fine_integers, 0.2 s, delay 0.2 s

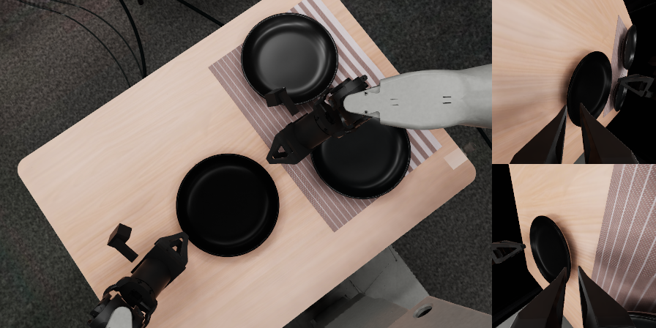R 452 -70 55, 11 66 -75, 7 -76 -65, 19. L 426 178 59, 25 -63 -74, 6 -75 66, 21. Camera 366 79 917, 12 -11 -99, -59 -80 1
45219,-6978,5512,-24216,-361,-1598,1898,42559,17821,5901,24140,1907,2755,2120

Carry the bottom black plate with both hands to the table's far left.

44719,-5873,4950,-24313,-444,-1485,2023,42380,18948,5229,24222,2047,2728,2238
